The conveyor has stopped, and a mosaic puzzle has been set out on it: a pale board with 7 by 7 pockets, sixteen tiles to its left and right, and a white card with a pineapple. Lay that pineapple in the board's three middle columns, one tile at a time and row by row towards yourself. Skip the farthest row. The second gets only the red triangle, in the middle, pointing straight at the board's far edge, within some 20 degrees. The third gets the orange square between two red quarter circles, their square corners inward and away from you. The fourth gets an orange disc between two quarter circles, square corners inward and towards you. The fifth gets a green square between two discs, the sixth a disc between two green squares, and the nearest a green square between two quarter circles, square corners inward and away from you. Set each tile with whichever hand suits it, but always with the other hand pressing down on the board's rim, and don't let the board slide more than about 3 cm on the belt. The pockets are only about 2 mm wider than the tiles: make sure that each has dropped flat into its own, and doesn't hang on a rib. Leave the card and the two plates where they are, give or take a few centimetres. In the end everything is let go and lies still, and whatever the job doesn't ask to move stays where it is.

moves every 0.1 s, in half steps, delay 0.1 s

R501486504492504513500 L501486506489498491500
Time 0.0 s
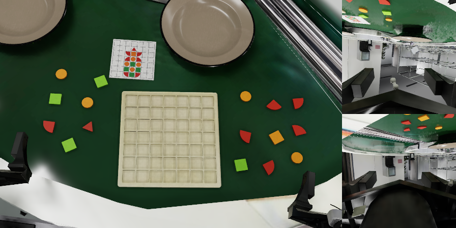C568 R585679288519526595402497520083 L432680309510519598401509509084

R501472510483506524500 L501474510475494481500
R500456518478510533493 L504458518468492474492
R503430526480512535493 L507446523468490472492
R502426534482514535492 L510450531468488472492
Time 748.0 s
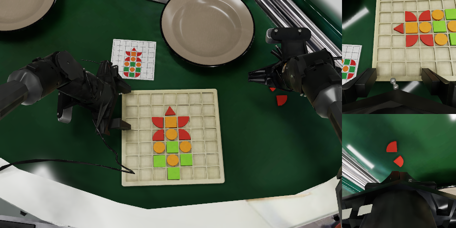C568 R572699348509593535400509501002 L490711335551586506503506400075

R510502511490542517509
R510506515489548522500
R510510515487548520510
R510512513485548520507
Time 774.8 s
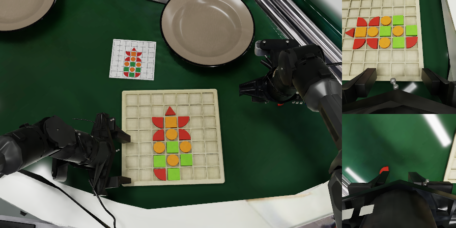C568 R569702337507599511400507499034 L491709305554584508505506400075

R524496529501496508506 L503508504
R522496529501496510500 L503506504
R520494528501496510500 L503506504
R513494522503496508500 L503506504
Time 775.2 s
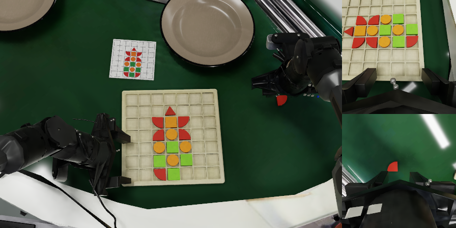C568 R574703341504599510400505497039 L491709305554584508505506400075

R509492521503498508500 L503506504
R507492519503498508500 L503504504
R507492519503500508500 L503500504
R507492519503500508500 L503498504
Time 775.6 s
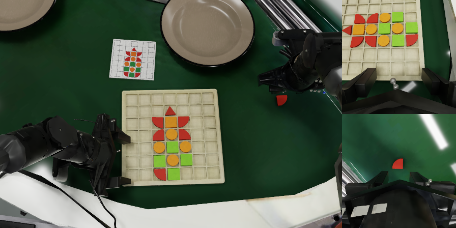C568 R577703343503600509400503495039 L490711305553585508504506400075

R504490518503500508500 L504498503
R500490514505498507500 L503498504
R495490511505500505500 L503496504
R493490511505500505500 L503496504
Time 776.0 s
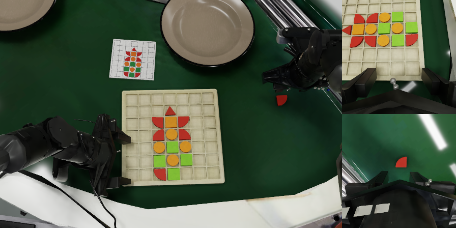C568 R579703344502600508400503495039 L490711305553585507504506400075

R493490511505500505500 L503496504
R491490511505500505500 L503496504
R491490511505500505500 L503496504
R491488511505500505500 L503498504
R493488511505500505500 L503498504
R493488509505502505500
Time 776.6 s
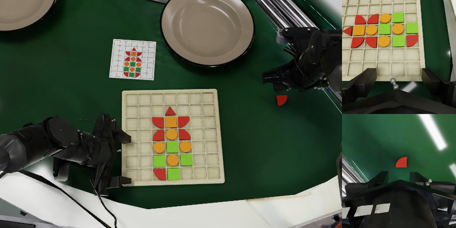C568 R579703344502600508400503494039 L491710305553584508504507400075

R493490509505502505500
R491490509505502505500
R491490509505502505500
R493490509505502505500
R489512510499500506500 L500508500496500503500
R487534512495500507500 L500514500494500503500
R485550512491500507500 L500520500495500505500
R483550512491500505500 L498520500495500505500
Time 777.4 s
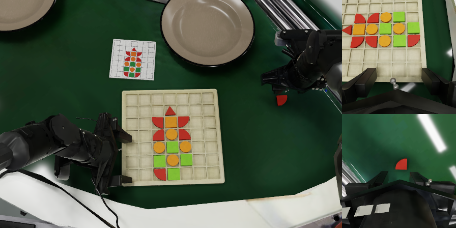C568 R579708344502600505400502494039 L491712306552585507504505400075

R483532512495498507500 L500512500
R483518512499500506500 L497512496496500503500
R485510512501500506500 L493514493496500503500
R483510510501500506500 L493516491495502505500
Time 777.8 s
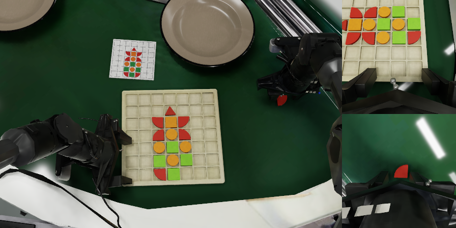C568 R579715344502600499400502494039 L491714306551586505504503400075

R485512506499500506500 L490518487495500505500
R485508506 L490518487495500505500
R484512504 L488522483493500505500
R482516502499500506500 L485526482491500507500
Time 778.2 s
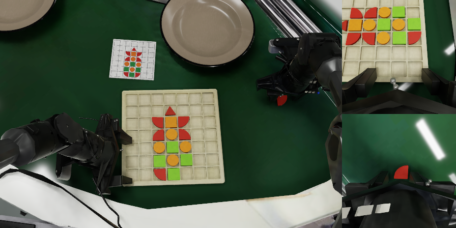C568 R579716344502600498400501494039 L491714306551586505504503400075

R484516500499500506473 L485526482491500507500
R484518498497500506473 L485526482491500507500
R488518498497500504485 L485526482491500507500
R494518497497500504489 L485524482491500507500
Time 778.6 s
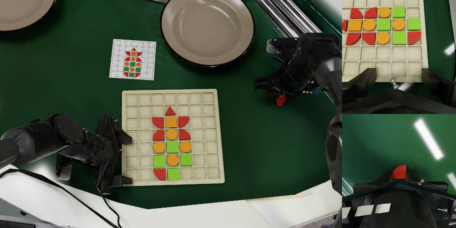C568 R578716344500600498400500494024 L491714306551586505504503400075

R493524495497500504489 L485524482491500507500
R493528493494500503489 L485526482491500507500
R493528493494500503490 L485524482491500507500
R493528493495500505490 L485524482491500507500
R493528493495500505490 L485524482491500507500
R493528493494500503490 L485526482491500507500
R493528493494500503490 L485526482491500507500
R493526493495500505490 L485524482491500507500
R493528493495500505490 L485524482491500507500
R493528493494500503490 L485524482491500507500
R493528493494502503490 L485526482491500507500
R493528493495502505490 L485524482491500507500
R493528493495502505490 L485524482491500507500
R493526493494502503490 L485526482491500507500
R493526493494502503490 L485526482491500507500
R496498497500500502490 L485526482491500507500
R500470500506500499490 L483528480491500507500
R500462498508500501490 L485528480491500507500
R498454500510500501490 L485528480491500507500
R465454511511502505490 L483528480491500507500
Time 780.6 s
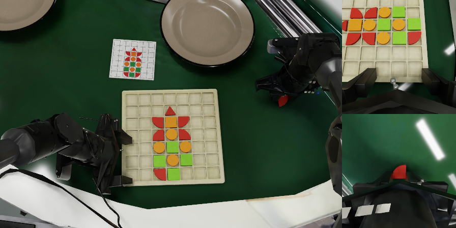C568 R579714344502600499400502493024 L491714306551586505504503400075

R436458517509502505490 L483528480491500507500
R430466517505504505490 L483528480491500507500
R418468521503502506490 L483528480491500507500
R420474521503504508490 L483528480491500507500
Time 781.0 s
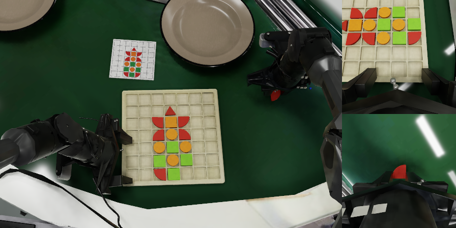C568 R571710346502600501400502493024 L491714306551586505504503400075

R426480518501504508490 L483528480491500507500
R447484511501504508490 L483528480491500507500
R453486510501504506490 L483528480491500507500
R455488510501504506490 L483528480491500507500
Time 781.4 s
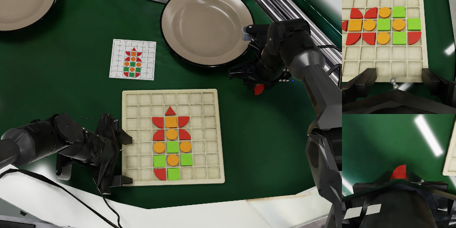C568 R563709348502600501400502493024 L491714306551586505504503400075

R455488510501504508490 L483528480491500507500
R457488508501504508490 L483528480491500507500
R461486507501502508490 L483528480491500507500
R463484507501502508490 L483528480491500507500
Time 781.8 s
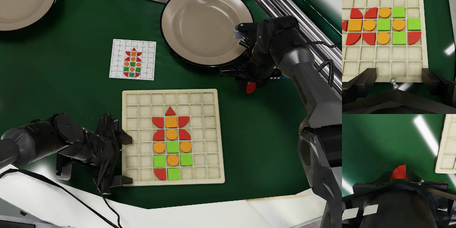C568 R558710349502600500400502494024 L491714306551586505504503400075

R467484506501502508490 L483528480491500507500
R467484506503502508490 L483528480491500507500
R467486506503502508490 L483528480491500507500
R471484506503502506490 L483528480491500507500
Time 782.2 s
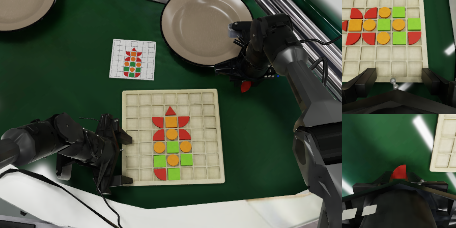C568 R556710350502600500400501494024 L491714306551586505504503400075

R476484505503502506490 L483528480491500507500
R480482503503502506490 L483528480491500507500
R482484502503502508490 L483528480491500507500
R484484502503502508490 L483528480491500507500
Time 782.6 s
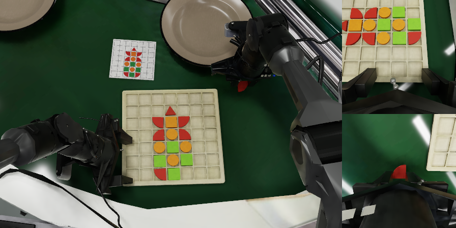C568 R554710350501600500400501495024 L491714306551586505504503400075

R484482502503502508490 L483528480491500507500
R484484502503502506490 L483528480491500507500
R484484502503502506490 L483528480491500507500
R484482502503502506490 L483528480491500507500
R484482502503500508490 L483528480491500507500
R484484502503500508490 L483528480491500507500
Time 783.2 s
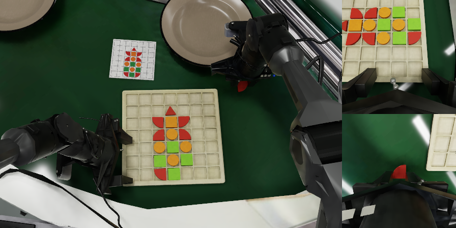C568 R554710350501600500400501495024 L491714306551586505504503400075

R484484502501502508490 L483528480491500507500
R486484502503502506490 L483528480491500507500
R471480478508506499490 L483528480491500507500
R455478453515512492490 L483528480491500507500
R443474437520514487490 L483528480491500507500
R450474460521510491490 L483528480491500507500
R454476460524508495490 L483528480491500507500
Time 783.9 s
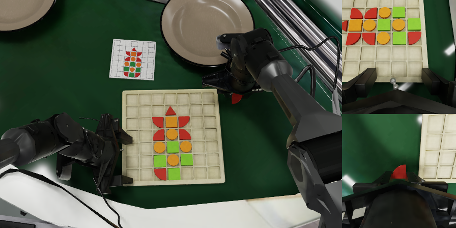C568 R549709342509600503400509500024 L491714306551586505504503400075

R457480451528506496490 L483528480491500507500
R452482440530508496490 L483528480491500509500
R460484459524504499490 L483528480491500509500
R458486459525502503490 L483528480491500507500
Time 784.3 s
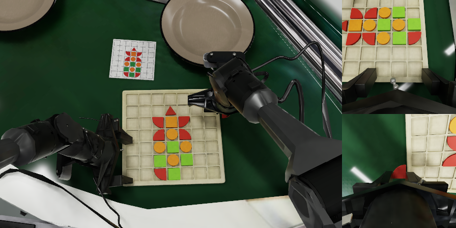C568 R543708332515598515401514505024 L491714306551586505504503400075

R457490451527498506490 L483528480491500507500
R451492438529498508490 L483528480491500507500
R460492457523498509490 L483528480491500507500
R458494457520496513490 L483528480491500507500
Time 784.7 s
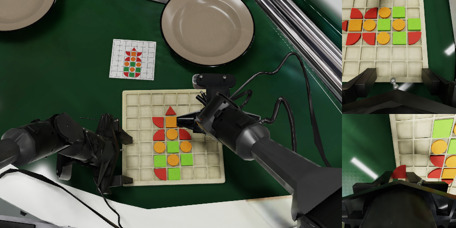C568 R537707323514595528401513506024 L491714306551586505504503400075

R457498451520494517490 L483528480491500507500
R449502438521492519490 L483528480491500507500
R460502457516494516490 L483528480491500507500
R463502463513494519490 L483528480491500507500
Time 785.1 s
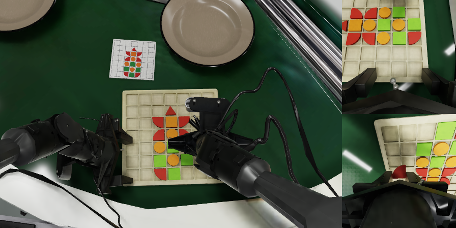C568 R532707314507592538400506504024 L491714306551586505504503400075

R465502464509494519490 L483528480491500507500
R464504460507492519490 L483528480491500509500
R467504464506494517490 L483528480491500509500
R472504471504494516490 L483528480491500507500
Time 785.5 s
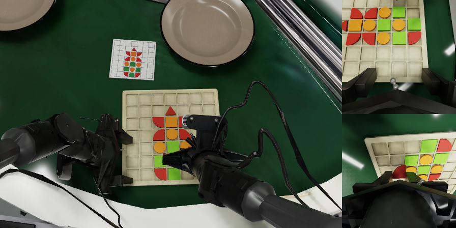C568 R527707307498590543400497501024 L491714306551586505504503400075

R477504477504496512490 L483528480491500507500
R479504481503496510490 L481528480491502507500
R484504488501496508490 L481528480491500507500
R487510494500498500490 L483528480491500507500
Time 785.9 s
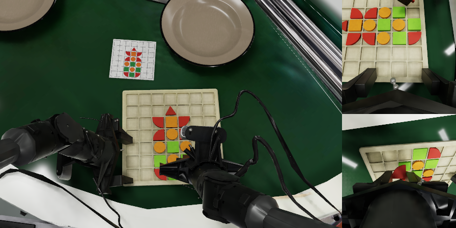C568 R525708304492589545400491500024 L491714306551586505504503400075

R490514497497496494490 L483528478491502507500
R494520499496498488490 L481528480491500507500
R492520501496500488490 L481528480491500507500
R494514501497500490490 L481528480491500507500
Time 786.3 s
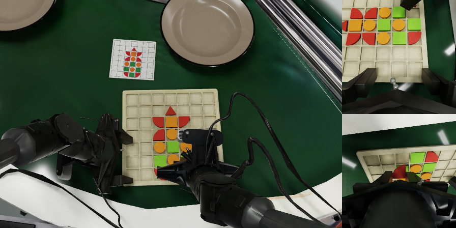C568 R524709303493589544400493499024 L491714306551586505504503400075

R496508503 L483528478491502507500
R496506503 L483528478491502507500
R496506501 L481528480491500509500
R496506501 L481528480491500507500
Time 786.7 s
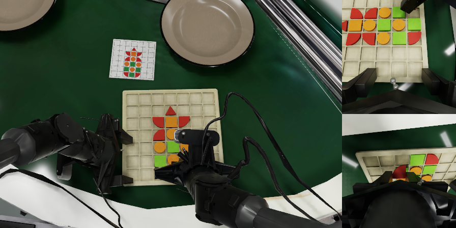C568 R523710303495590544400495498024 L491714306551586505504503400075

R496506501 L483528480489500508500
R496506501 L481528478491500509500
R496506503 L481528478491500507500
R498506502 L483528480491500507500
R496504503 L481528480491500509500
R496504503 L481528478491500507500
R496504503 L483528480491500507500
R498504500 L481528480491500509500
R498506500 L481528480491500509500
R498504500 L483528480491500507500
R496508501 L483528480491500507500
R496512501 L481528480491500507500
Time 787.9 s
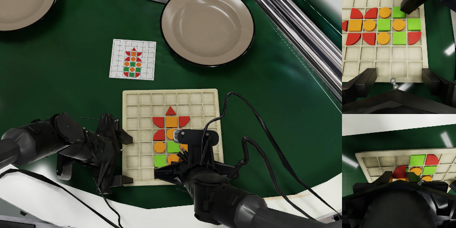C568 R523710303495590544400495498024 L491714306551586505504503400075

R494516501497500496490 L481528480491500507500
R494518503497498496490 L481528478491500509500
R494518501497498496490 L481528478491502509500
R494518501497500496490 L481528480489500508500
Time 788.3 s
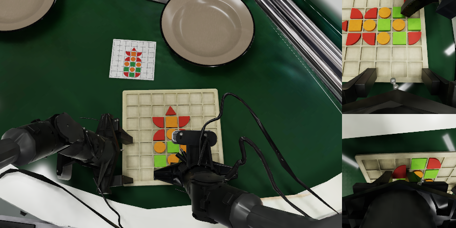C568 R523713303497591542400498498024 L491714306551586505504503400075

R496516501497500496490 L483528480491500507500
R498516498497500496490 L483528478491500507500
R491514495497496496490 L481528478491500507500
R481512494498494498490 L481528480491500509500
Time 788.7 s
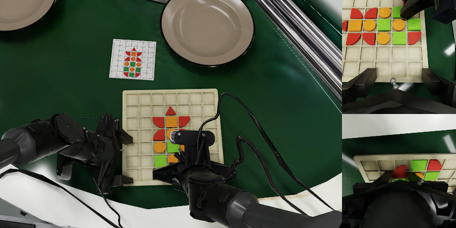C568 R523713303498591542400499498024 L491714306551586505504503400075

R475512495498494498490 L481528480491500509500
R471512494498494500490 L481528480491500507500
R477512481498492498490 L481528478491500507500
R484512470496488499490 L481528478491500507500
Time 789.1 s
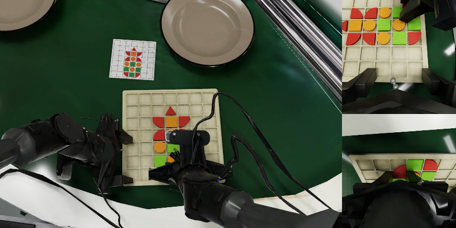C568 R521714303499590543400500497024 L491714306551586505504503400075

R482510472496490501490 L481528478491500507500
R481508476496492503490 L481528480491500509500
R484510472496490503490 L481528480491500509500
R485514466494490503490 L481528480491500507500
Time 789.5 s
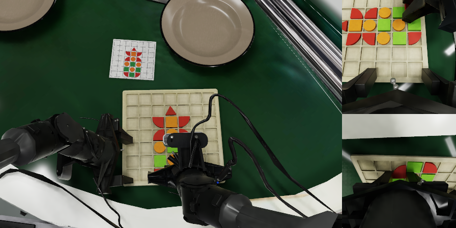C568 R521713302500590543400502495024 L491714306551586505504503400075

R491516463494490501490 L481528480491500507500
R496518466494492501490 L481528478491502509500
R494516473494494503490 L481528478491500509500
R493514477494494503490 L481528480491500507500
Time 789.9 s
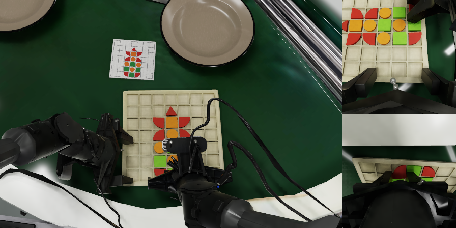C568 R521713300499591542400503492024 L492714306551586505504503400075

R495516476494494501490 L481528480489500508500
R497518476494496501490 L481528480491500509500
R491516481494496501490 L481528478491500507500
R488514485496496503490 L481528480491500507500
R486512486496496503490 L481528480491500509500
R490510489496498503490 L481528480491500509500
R495508493497500504490 L481528480491500507500
R499508496497502504490 L481528480491500507500
R497508496 L481528480491500509500
R495508495 L481528480491500509500
R495508495 L481528480491500507500
R495508495 L481528480491500507500
R495508493 L481528480491500509500
R495508493 L481528480491500507500
R495508495 L481528480491500507500
R495508495 L481528480491500509500
R497508494 L481528480491500507500
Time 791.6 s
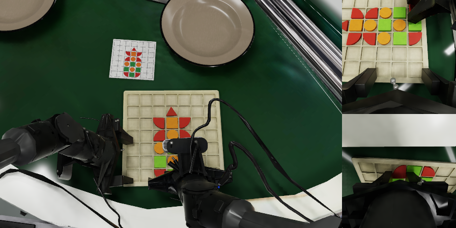C568 R521714300498591542400502492024 L492714306551586505504503400075

R495506495 L481528480491500507500
R495506493 L481528480491500509500
R495508493 L481528480491500507500
R495508495 L481528480491500507500
R497506494498498500514 L481528480491500509500
R497506494500498498509 L481528480491500507500
R499490496502500502505 L481528480491500507500
R506476501505502505500 L481528480491500509500
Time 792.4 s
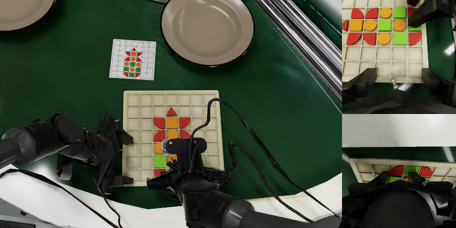C568 R520714299496591542400500491033 L492714306551586505504503400075

R513468506507504507500 L481528480491500507500
R518468512507506507500 L481528480491500507500
R518482514504506503500 L481528480491500509500
R516492512502506500500 L481528480491500507500
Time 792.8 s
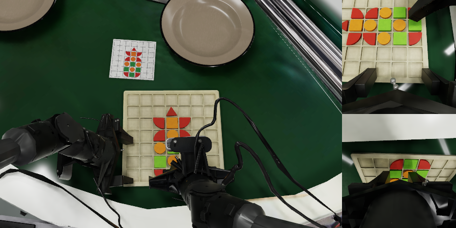C568 R520709300493589545400496492033 L492714306551586505504503400075

R511504507499504496478 L481528480491500507500
R509512505497502494478 L481528480491500509500
R506524503495502493479 L481528480491500509500
R506534503494502489488 L481528480489500508500
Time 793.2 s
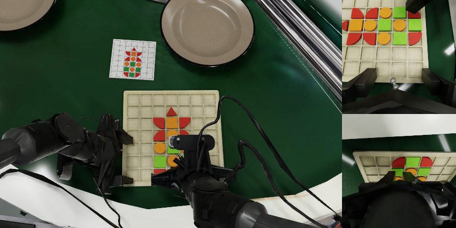C568 R521710301494589544400496494007 L492714306551586505504503400075

R506534499494500489500 L481528480491500507500
R505528495494500489500 L481528480491500507500
R493514493497496494500 L481528478491500507500
R485506490499492496500 L481528480491500507500
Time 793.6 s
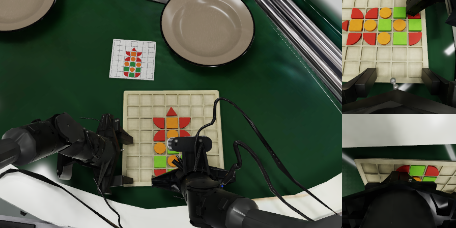C568 R523714300498591542400500494000 L492714306551586505504503400075

R481504492500494498500 L481528480491500509500
R479502495500494500500 L481528480491500509500
R487506496 L481528480489500508500
R494508497499496496500 L481528480491500507500
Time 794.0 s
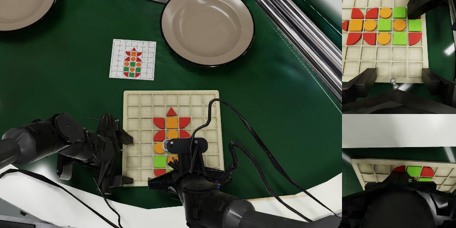C568 R521714299497591542400501492000 L492714306551586505504503400075

R507512491497498494500 L481528480491500507500
R518516485497498492500 L481528478491500509500
R518514482497496492500 L481528480491500509500
R515512478497496494500 L481528480491500507500
R515514480495498493500 L481528480491500507500
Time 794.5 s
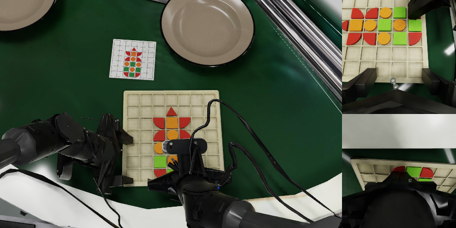C568 R521714299497591542400501491000 L492714306551586505504503400075

R516518484495498493500 L481528480491500507500
R514514486497498492500 L481528480491500509500
R513512488497500494500 L481528480491500509500
R513494494500502500500 L481528480491500507500
R512478498503502506500 L481528480491500507500
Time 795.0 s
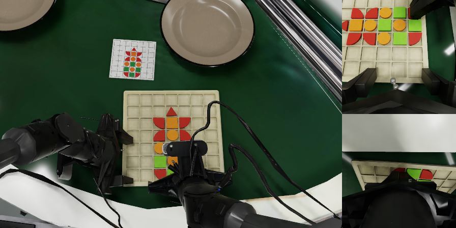C568 R521714298497591542401501490000 L492714306551586505504503400075

R510466499505502509500 L481528480491500507500
R506458499508502511500 L481528480491500507500
R506464501507500509500 L481528480491500507500
R508470501505502507500 L481528480491500507500
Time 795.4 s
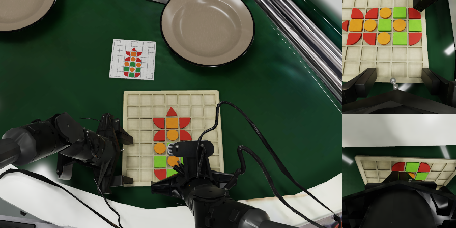C568 R521708297491589545401495490000 L492714306551586505504503400075

R508484501 L481528478491500509500
R508492501 L481528478491500509500
R508500501 L481528480491500507500
R508502501 L481528480491500507500
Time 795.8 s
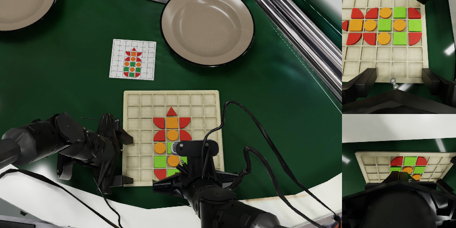C568 R521705297488588546401492490000 L492714306551586505504503400075

R508502501 L481528480491500509500
R508502501 L481528480491500509500
R508502501 L481528480491500507500
R508502501 L481528480491500507500
R506502501 L481528480491500507500
L481528480491500507500
L481528480491500509500
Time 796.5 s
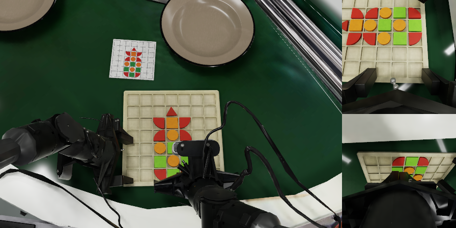C568 R522705297489588546401493491000 L492714306551586505504503400075

L481528480491500509500
L481528480491500507500
R499512510499502496500 L481528480491500507500
R499524520497504492500 L481528480491500507500
R496532529495508493500 L481528480491500507500
R490528532497508492500 L481528480491500509500
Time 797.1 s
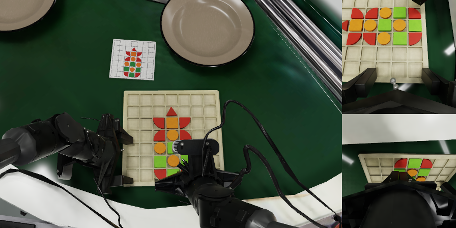C568 R523708299493589545400496493000 L492714306551586505504503400075

R489520526497506496500 L481528478491500509500
R490516517497502496500 L481528480491500507500
R493516511 L481528480491500507500
R493510507 L481528480491500509500
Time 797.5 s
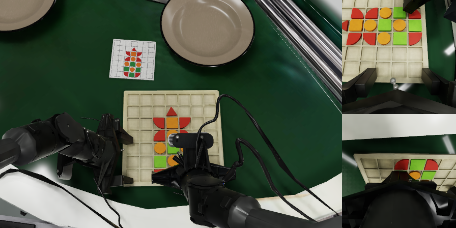C568 R522712302498590543400499495000 L492714306551586505504503400075

R493510505500500498500 L481528480491500507500
R494510503498500498500 L481528480491500507500
R492508503 L481528480491500509500
R496510501498502498500 L481528480491500509500
